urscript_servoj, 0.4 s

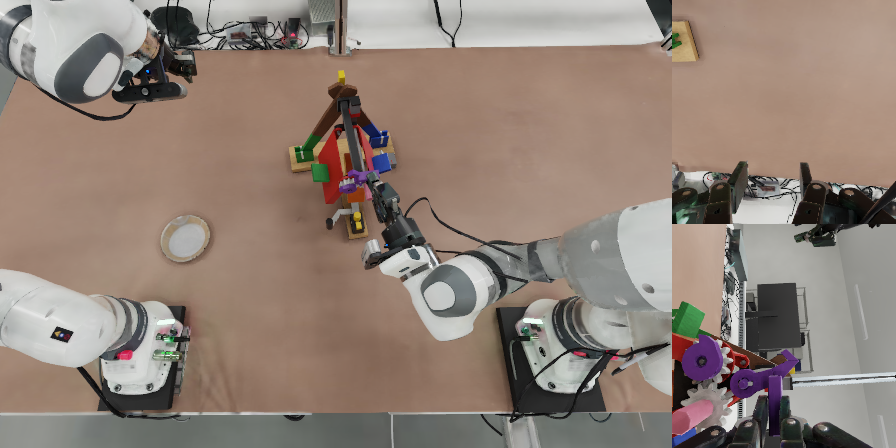R joints 82 1 -1 -153 -121 101 70, 292 -55 288, 92 40 4, -4 -2 100, 11. L joints -21 -20 -1 -138 19 140 139, 514 380 359, 43 6 -90, -16 99 -1, 44. Camera -53 19 934, 35 1 -94, 0 -100 -1
servoj([1.4266, 0.0254, -0.0176, -2.6627, -2.1130, 1.7554, 1.2172]) # right
rq_move(223) # right
servoj([-0.3640, -0.3528, -0.0106, -2.4010, 0.3248, 2.4372, 2.4315]) # left
rq_move(123) # left

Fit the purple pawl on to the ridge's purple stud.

servoj([1.4177, -0.0296, -0.0279, -2.6380, -2.0732, 1.8699, 0.8917]) # right
rq_move(255) # right
rq_move(122) # left
